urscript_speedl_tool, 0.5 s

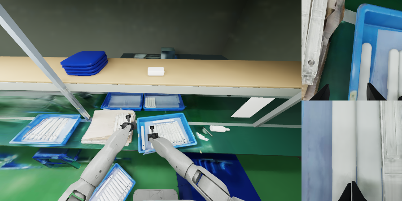R 21 932 416, -7 87 49, 99 0 14, 1. L -163 776 444, 6 83 55, 96 -21 20, 39. Base. Camera 981, 0 70 71, 100 0 0

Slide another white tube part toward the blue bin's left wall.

speedl(in_tool([-0.007, -0.018, 0.014, -0.01, 0.04, 0.00]), a=5) # right
rq_move(251) # right
speedl(in_tool([0.000, 0.000, 0.000, 0.00, 0.00, 0.00]), a=5) # left
rq_move(141) # left
set_base([0.000, 0.000, 0.000])
